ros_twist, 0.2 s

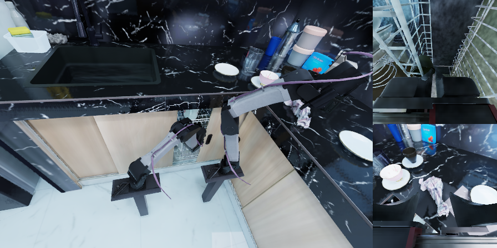R 27 -476 116, 55 -81 -21, -83 -56 0, 86. L 407 -195 -385, 100 1 -2, 2 2 100, 6. Camera -331 150 416, 65 -24 -72, -22 -97 11

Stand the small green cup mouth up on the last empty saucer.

right_twist: {linear: {x: 0.000, y: 0.000, z: 0.000}, angular: {x: 0.00, y: 0.00, z: 0.00}}
right_gripper: {position: 0.087}
left_twist: {linear: {x: -0.006, y: 0.006, z: 0.018}, angular: {x: 0.00, y: 0.00, z: 0.00}}
left_gripper: {position: 0.000}
